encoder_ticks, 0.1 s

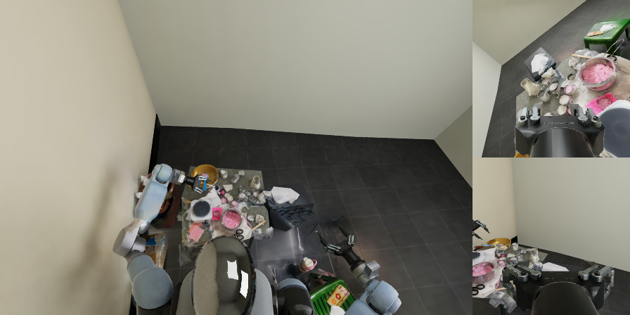R joints -93 70 102 117 28 -29 -74, 304 -454 302, 90 35 -25, 37 -93 4, 103. L joints 12 -54 3 -67 -7 -21 81, 579 113 170, 8 -81 -58, -82 27 -50, 54. Camera -55 -10 1253, 62 -1 -78, 2 -100 3
993,2848,3210,3384,2366,1718,1205,103,2179,1434,2080,1281,1972,1810,2969,54

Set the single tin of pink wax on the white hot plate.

993,2848,3210,3384,2366,1718,1205,103,2049,1378,2202,1322,2060,1843,3045,53
